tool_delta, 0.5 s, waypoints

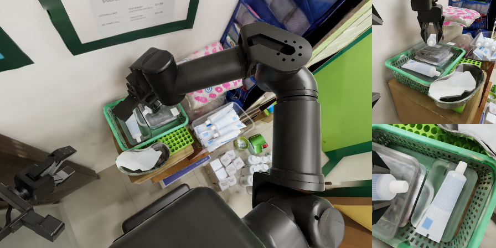R -35 605 324, 6 99 10, -81 -1 59, 39. L -233 533 95, 46 51 73, -28 86 -43, 88. Camera 750, 16 91 39, 98 -18 0

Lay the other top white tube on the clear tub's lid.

R502500509500499500520 L500500500500500500500
